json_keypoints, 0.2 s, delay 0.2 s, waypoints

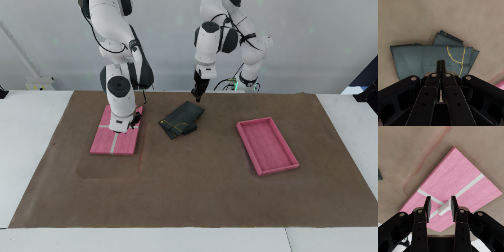R 538 -307 152, -19 -15 -97, 62 -79 0, 35. L 394 26 202, 15 -8 -99, 80 -58 17, 1. Camera 1056 -56 894, -58 4 -81, 2 100 3
{"right": {"points": [560.9, -288.1, 267.9, 521.1, -284.8, 151.5, 555.1, -328.2, 151.7]}, "left": {"points": [375.6, 35.6, 320.5, 402.0, 20.3, 204.0, 385.4, 32.3, 200.5]}}

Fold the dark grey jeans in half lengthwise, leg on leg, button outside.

{"right": {"points": [559.5, -288.9, 267.9, 519.8, -284.2, 151.4, 553.4, -328.4, 151.3]}, "left": {"points": [434.8, -29.3, 231.9, 451.0, -30.6, 112.6, 434.3, -18.9, 111.9]}}
